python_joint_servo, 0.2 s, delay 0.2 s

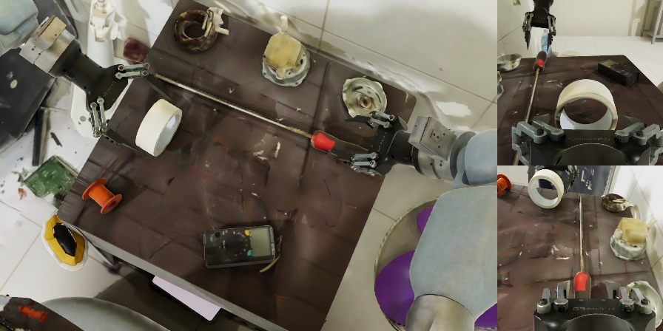R joints -13 69 -10 34 -4 22 -73, 578 -106 65, 2 73 -69, 98 11 14, 54. L joints 26 -54 20 -39 -31 -32 79, 447 171 48, -2 -91 -42, -100 2 -1, 103. Camera 139 -188 1203, 27 16 -95, 50 -86 0
right.servo_j([-0.222, 1.212, -0.171, 0.594, -0.068, 0.377, -1.266])
right.gripper.move(0.054)
left.servo_j([0.449, -0.939, 0.350, -0.681, -0.547, -0.564, 1.374])
left.gripper.move(0.103)

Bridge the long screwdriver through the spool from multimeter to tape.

left.servo_j([0.430, -0.944, 0.418, -0.670, -0.590, -0.574, 1.357])
left.gripper.move(0.063)
